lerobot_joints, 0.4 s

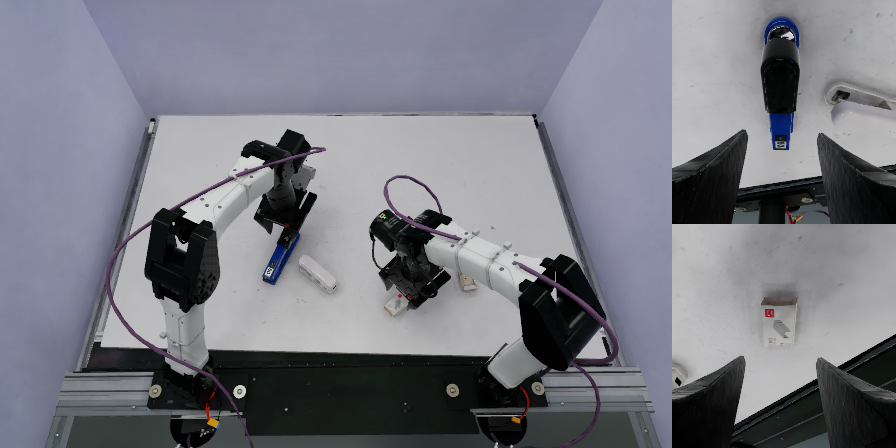R joints 41 90 63 -63 7 90, 188 -124 67, 8 -11 -99, -75 -66 1, 60. L joints -26 114 98 -67 0 -4, 335 140 94, 11 -5 -99, -38 -93 0, 56. Camera -157 10 951, 51 1 -86, -1 -100 -1
{"right_j1.pos": 40.5, "right_j2.pos": 90.0, "right_j3.pos": 62.6, "right_j4.pos": -63.1, "right_j5.pos": 7.1, "right_j6.pos": 90.1, "right_grip.pos": 66, "left_j1.pos": -25.5, "left_j2.pos": 114.3, "left_j3.pos": 97.8, "left_j4.pos": -66.7, "left_j5.pos": -0.1, "left_j6.pos": -4.2, "left_grip.pos": 61}

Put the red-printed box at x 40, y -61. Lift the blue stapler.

{"right_j1.pos": 42.1, "right_j2.pos": 93.4, "right_j3.pos": 55.7, "right_j4.pos": -52.9, "right_j5.pos": 7.4, "right_j6.pos": 92.3, "right_grip.pos": 57, "left_j1.pos": -25.3, "left_j2.pos": 115.1, "left_j3.pos": 89.9, "left_j4.pos": -57.9, "left_j5.pos": 0.0, "left_j6.pos": -3.4, "left_grip.pos": 52}
